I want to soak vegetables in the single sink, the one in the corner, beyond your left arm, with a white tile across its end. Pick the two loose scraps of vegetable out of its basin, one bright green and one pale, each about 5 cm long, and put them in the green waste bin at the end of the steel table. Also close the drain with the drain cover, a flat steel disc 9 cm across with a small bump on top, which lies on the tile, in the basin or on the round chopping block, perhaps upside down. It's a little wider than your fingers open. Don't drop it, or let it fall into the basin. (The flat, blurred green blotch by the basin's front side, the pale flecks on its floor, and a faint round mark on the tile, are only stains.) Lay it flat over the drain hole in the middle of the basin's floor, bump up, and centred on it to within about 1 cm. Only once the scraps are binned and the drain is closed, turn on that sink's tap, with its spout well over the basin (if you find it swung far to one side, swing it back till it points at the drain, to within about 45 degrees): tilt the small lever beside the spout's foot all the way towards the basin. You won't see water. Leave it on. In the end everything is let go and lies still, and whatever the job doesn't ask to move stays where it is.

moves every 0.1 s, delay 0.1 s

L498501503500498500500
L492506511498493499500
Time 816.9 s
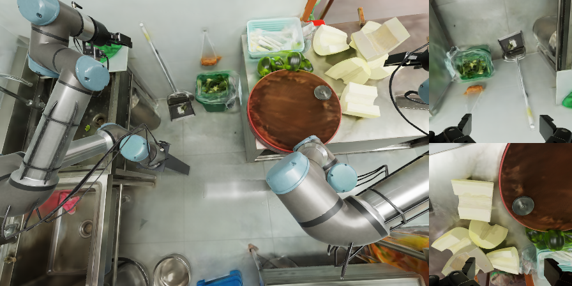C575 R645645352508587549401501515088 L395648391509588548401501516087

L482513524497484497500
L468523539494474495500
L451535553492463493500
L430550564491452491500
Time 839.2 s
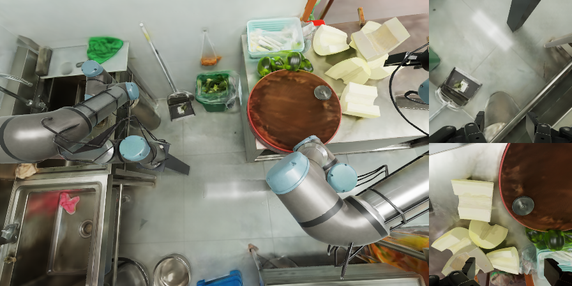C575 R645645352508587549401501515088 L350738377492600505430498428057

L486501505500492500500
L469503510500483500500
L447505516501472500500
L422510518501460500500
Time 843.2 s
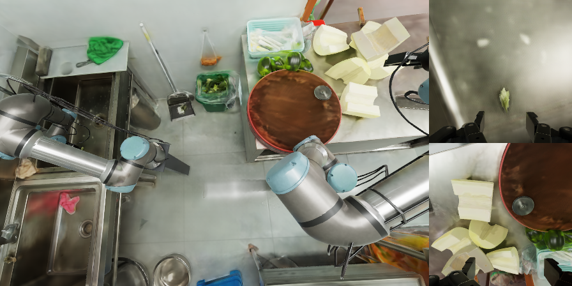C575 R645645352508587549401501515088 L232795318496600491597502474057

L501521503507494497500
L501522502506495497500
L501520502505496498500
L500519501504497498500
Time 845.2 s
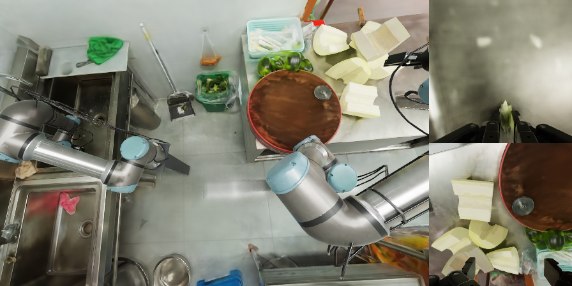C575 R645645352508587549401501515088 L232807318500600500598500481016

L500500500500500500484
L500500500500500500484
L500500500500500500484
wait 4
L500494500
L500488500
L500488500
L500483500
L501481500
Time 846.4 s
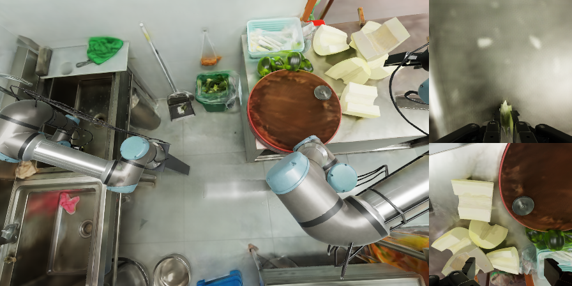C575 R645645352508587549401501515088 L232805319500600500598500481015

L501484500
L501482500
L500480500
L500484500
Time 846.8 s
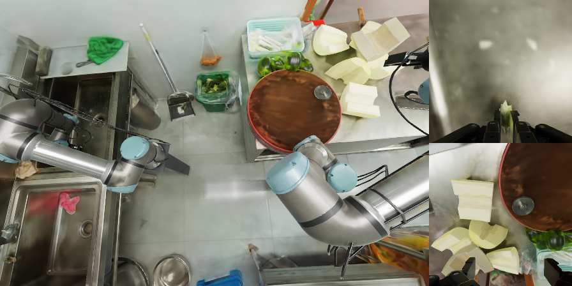C575 R645645352508587549401501515088 L232801318500600500598500481015

L500488500
L500492500
L500495500
L500497500
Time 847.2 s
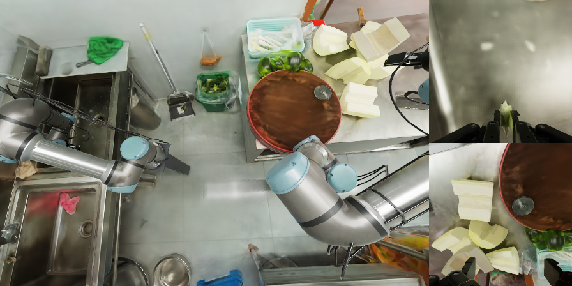C575 R645645352508587549401501515088 L232798318500600500598500481015

hold
hold
hold
L503497507500502500490
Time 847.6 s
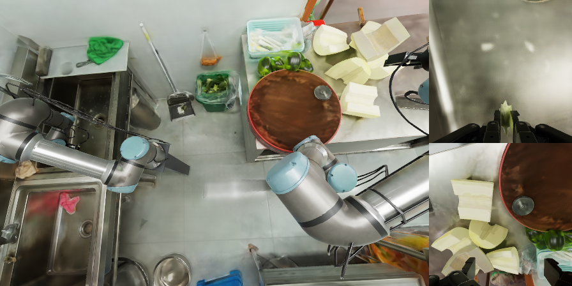C575 R645645352508587549401501515088 L232797318500600500598500481015

L511485526500509500490
L524467554500520501490
L543447586500533502490
L567428612501545503490
L559439594501539503490
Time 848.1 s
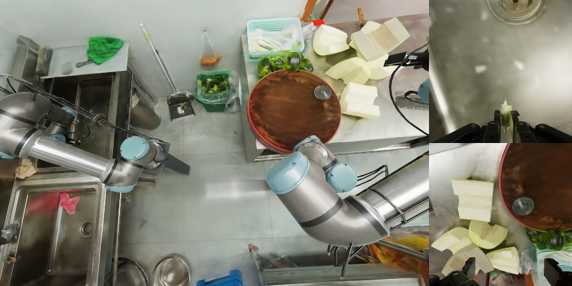C575 R645645352508587549401501515088 L237791330499600500594501467015

L580430604501547503490
L562449575501535503490
L586438586501544503490
L568454563500534503490
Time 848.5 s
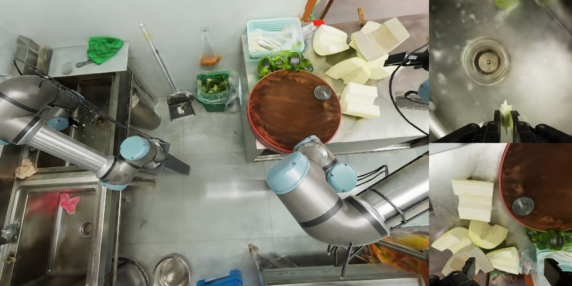C575 R645645352508587549401501515088 L253775354497600502577504436015

L595443573501545503490
L575457553500535503490
L600449559501545503490
L620445556501553504490
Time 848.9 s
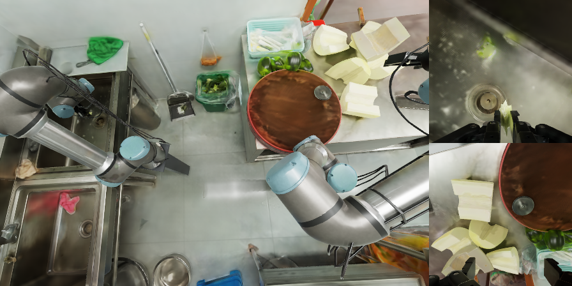C575 R645645352508587549401501515088 L273762371496600504552506415015

L600456543501544503490
L612455537501548504490
L613460526502549504490
L612463519502549504490
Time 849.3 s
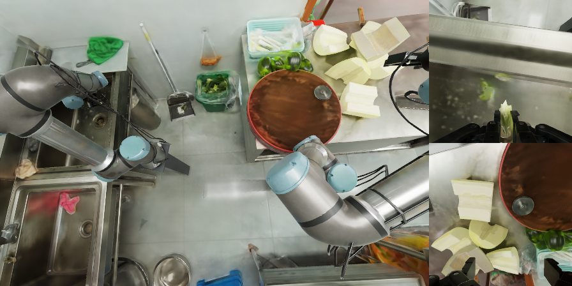C575 R645645352508587549401501515088 L299750382495600507515507401015

L601469511502545503490
L578478505501535503490
L551487501501524502490
L530493500500514501490
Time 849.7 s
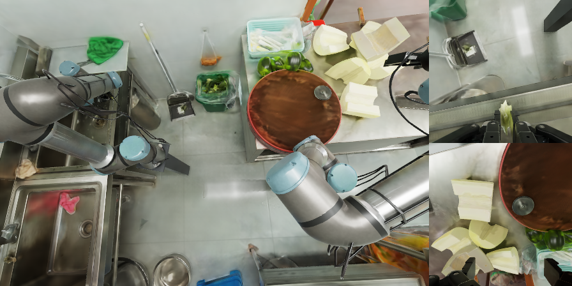C575 R645645352508587549401501515088 L323742386495599510478509403015

L515497500500507501490
L507499500500503500490
L503500500
hold
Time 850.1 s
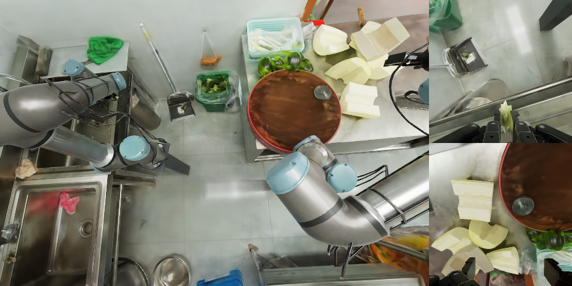C575 R645645352508587549401501515088 L328741386495599511470509405015

L502501505500501500490
L505504518500504500490
L511508538500508500490
L520515563500513501490
L532523587500518501490
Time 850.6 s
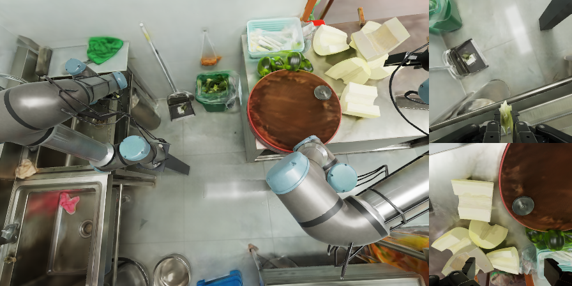C575 R645645352508587549401501515088 L330742390496599511466509406015

L548535609500523501490
L541530590500518501490
L556541602500522501490
L573554611500525501490
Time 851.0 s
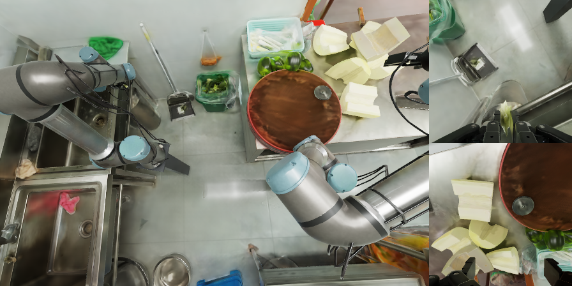C575 R645645352508587549401501515088 L339748412497599511452508413015

L562546590500520501490
L583562600500524501490
L564549573500518501490
L588566582500523501490
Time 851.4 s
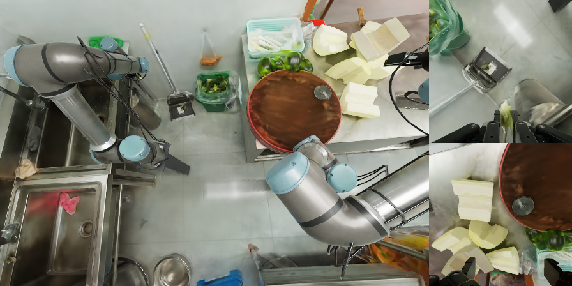C575 R645645352508587549401501515088 L355759436498599512436508424015

L569552561500518500490
L595573569500523501490
L574558551500517500490
L601579556500522501490
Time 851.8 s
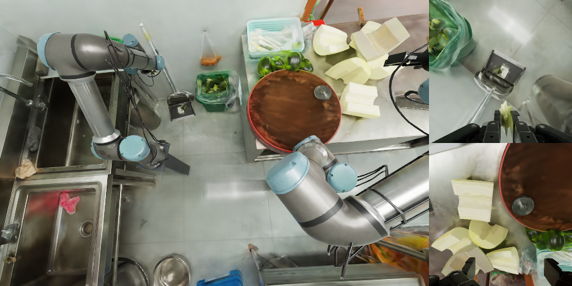C575 R645645352508587549401501515088 L374774453500599512424507436016

L579562541500517500490
L604584542500522501490
L581566530500517500490
L604586528501522501490
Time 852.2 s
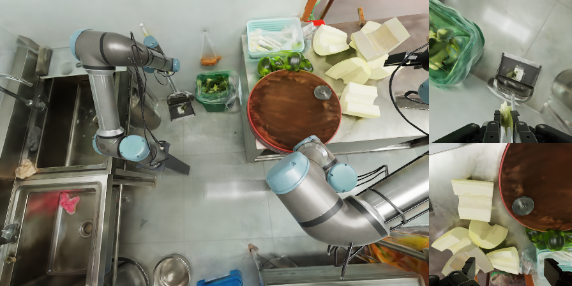C575 R645645352508587549401501515088 L395790464501599511414507449016

L580567519501517500490
L599585514501521501490
L575566508500515500490
L591582502500519501490
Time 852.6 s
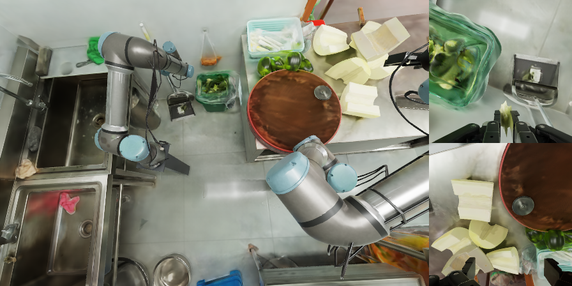C575 R645645352508587549401501515088 L417808470503599512407507464016

L599592494500521501490
L580576493500517500490
L582580486500518500490
L575576482500516500490
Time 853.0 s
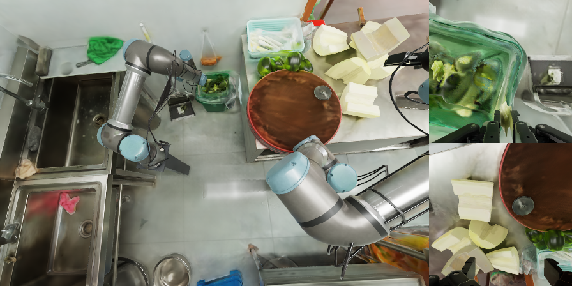C575 R645645352508587549401501515088 L439827470504599511402506479016

L567570480500515500490
L553557482501512500490
L535539487501508500490
L520524492501505500490
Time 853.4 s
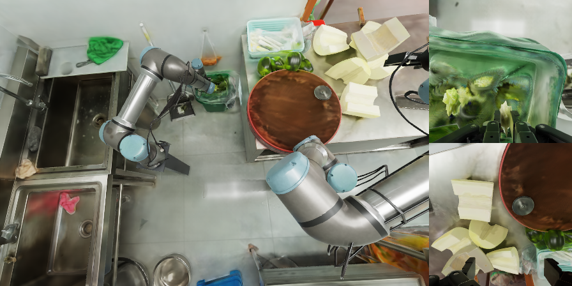C575 R645645352508587549401501515088 L455843466505599511401506492016

L510513496
L504507498
L501504500
L500503500
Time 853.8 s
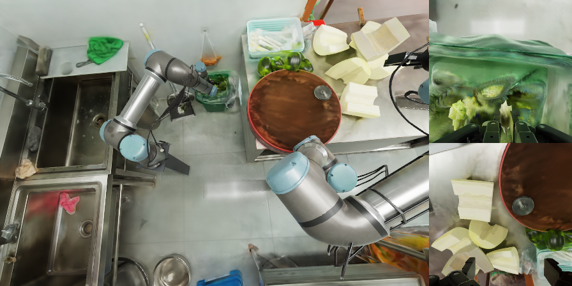C575 R645645352508587549401501515088 L459847464506599511400506495016

L499502500
hold
hold
L499500500500499500540
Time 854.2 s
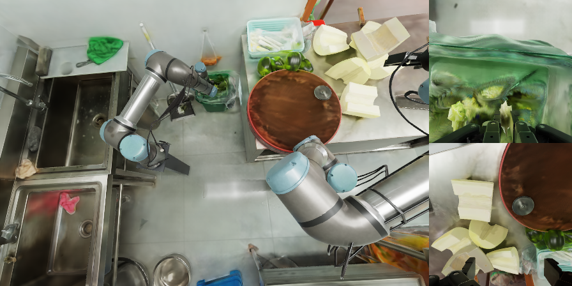C575 R645645352508587549401501515088 L459848464506599511400506495016

L499500501499499500540
L499500500499499500540
L500500500499500500540
L500500500500500500540
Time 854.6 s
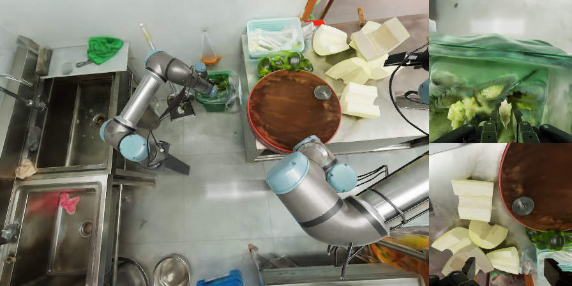C575 R645645352508587549401501515088 L459848464506599511400506495030

L500500500500500500540
L500500500500500500536
L500500500500500500532
L500500500500500500525
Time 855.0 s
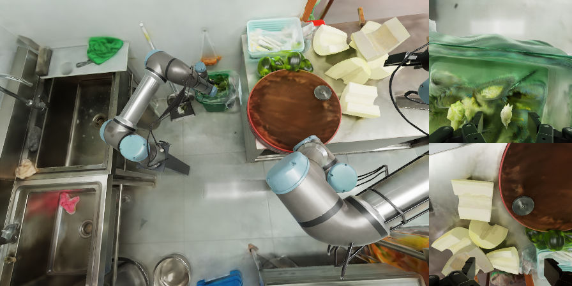C575 R645645352508587549401501515088 L459848464506599511400506494068

L500500500500500500513
hold
hold
hold
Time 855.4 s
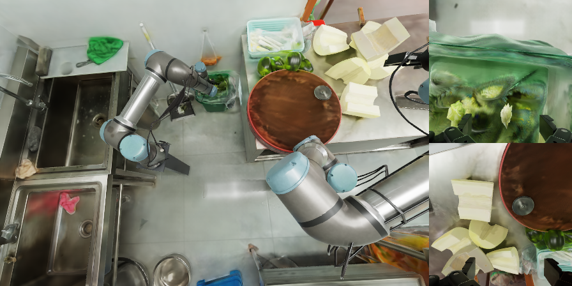C575 R645645352508587549401501515088 L459848464506599511400506494087

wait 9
R502505503499500501500
R505518512496498502500
R509538526491497504500
R510564542486495506500
R506592556480493507500
R496618567476491507500
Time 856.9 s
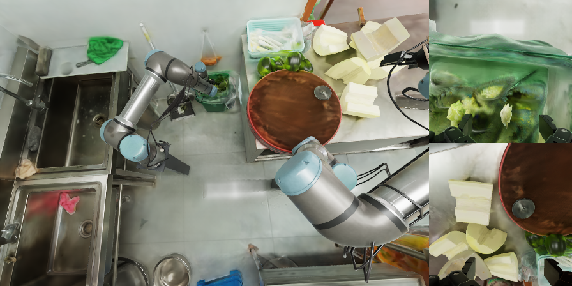C575 R647652357505590544401499513088 L459848464506599511400506494087

R493599554480492505500
R480613555478491503500
R468623552477490501500
R471600540482492500500
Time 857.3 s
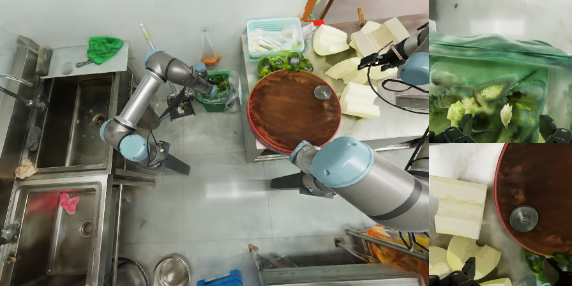C575 R646678372498596527400496506088 L459848464506599511400506494087

R462609537481492498500
R457608530482491497500
R455604523483492496500
R461586516486493496500
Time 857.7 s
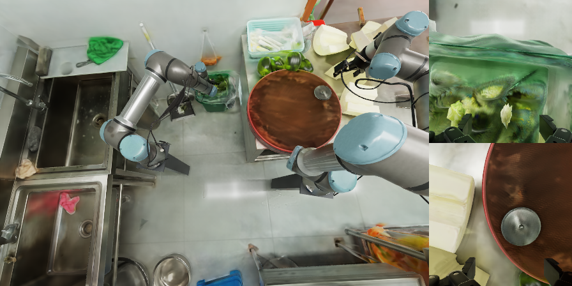C575 R637704381497599511400497499088 L459848464506599511400506494087

R472560509490495497500
R483536505494497498500
R491519502497498499500
R495510501
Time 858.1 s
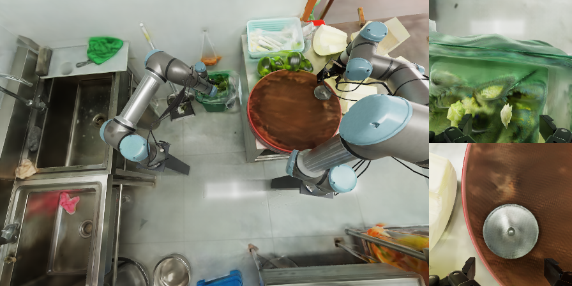C575 R630721384500600501400500495088 L459848464506599511400506494087

R498505500
R499502500
hold
hold
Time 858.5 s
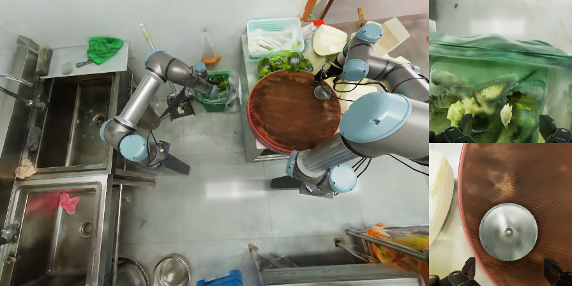C575 R629723385500600500400500494088 L459848464506599511400506494087

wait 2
R501505500
R500511499
R500517499
R500522499
R499523500
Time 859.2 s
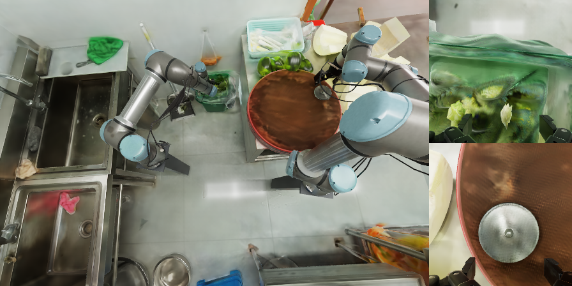C575 R629725384500600500400500494088 L459848464506599511400506494087

R500522499
R500520498
R500516496
R500513493
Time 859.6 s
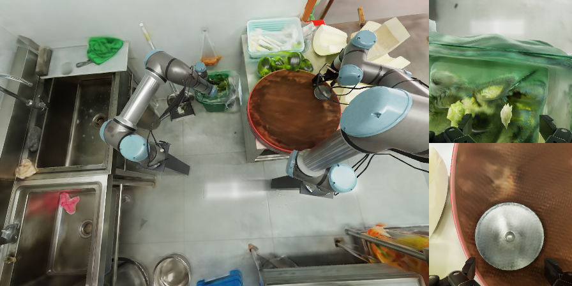C575 R629730384500600500400500494088 L459848464506599511400506494087

R500509491
R501506490
R501503492
R501501495
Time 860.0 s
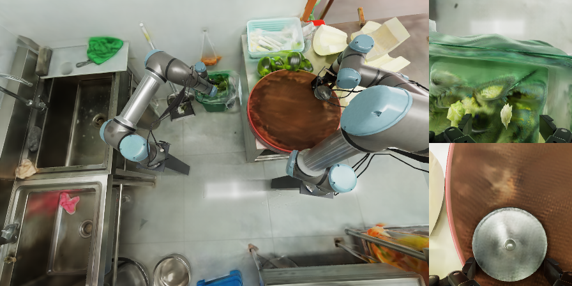C575 R629732382500600500400500494088 L459848464506599511400506494087

R500500497
hold
R500499500500500500480
R500499500500500500480
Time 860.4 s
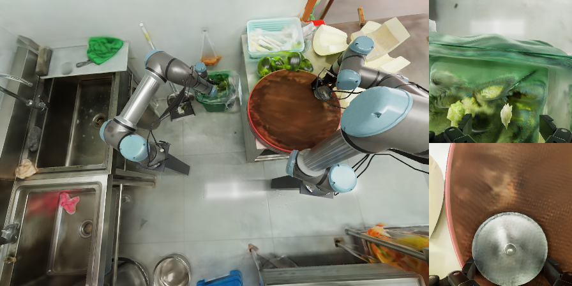C575 R629733381500600500400500494088 L459848464506599511400506494087

R500499500500500500480
hold
R500500500500500500483
R500500500500500500483
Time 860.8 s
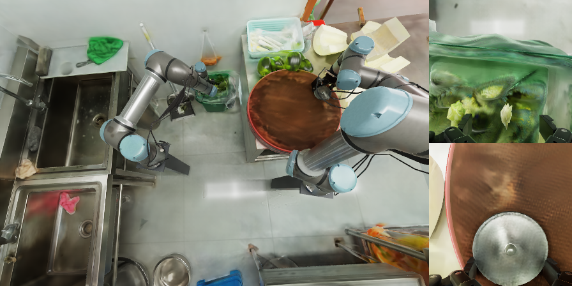C575 R629732381500600500400500494085 L459848464506599511400506494087

R500500501500500500483
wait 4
R500496500
R500491499
R500485499
R500480500
R500476500
R500475500
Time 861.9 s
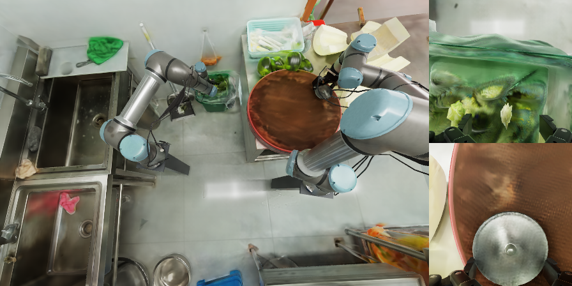C575 R629730381500600500400500494085 L459848464506599511400506494087

R500480500
R500486500
R500492500
R500495500
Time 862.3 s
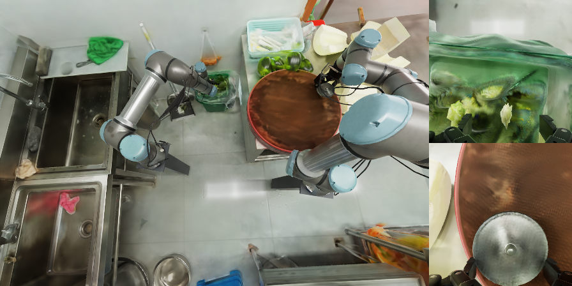C575 R629725381500600500400500494085 L459848464506599511400506494087

R500498500
hold
hold
R491501501500498500490
